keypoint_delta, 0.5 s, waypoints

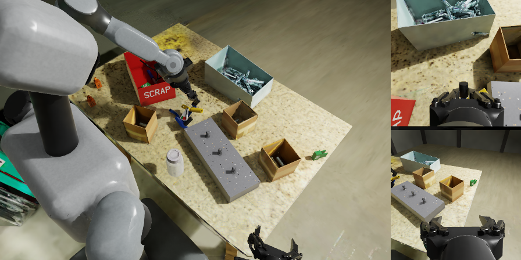R 224 798 256, 32 58 74, 92 -1 -39, 89. L 4 940 895, 35 91 22, 52 0 -85, 22. Camera 1045, 0 79 61, 100 0 0

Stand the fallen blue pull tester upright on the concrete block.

L447488469524485517529485509
